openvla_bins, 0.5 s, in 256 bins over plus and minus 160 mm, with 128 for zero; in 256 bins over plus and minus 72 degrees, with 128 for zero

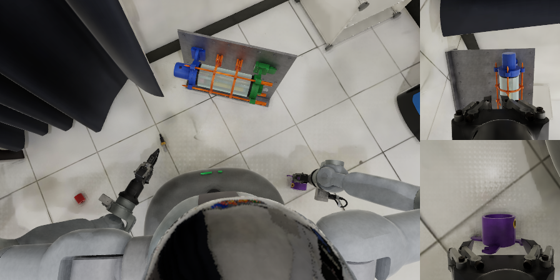R 403 175 1180, 1 18 98, -99 -16 4, 84. L -184 43 955, 44 -81 38, 8 -39 -92, 14. Camera 1268, 0 -18 -98

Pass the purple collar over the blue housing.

128 133 156 128 128 130 216 128 128 128 128 128 128 39
